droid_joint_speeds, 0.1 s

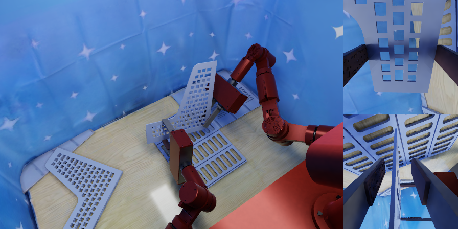R joints 148 -109 -40 -67 -12 125 89, 439 -163 99, -9 68 -73, -95 17 27, 33. L joints 54 104 150 87 35 -72 -139, 459 -7 124, 95 -16 -27, -24 18 -95, 86. Camera 43 229 852, 51 -32 -79, -53 -85 0

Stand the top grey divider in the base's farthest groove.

[-0.15, 0.25, -0.47, 0.12, 0.66, 0.02, 0.31, 1.00, 0.00, 0.00, 0.00, 0.00, 0.00, 0.00, 0.00, 0.30]
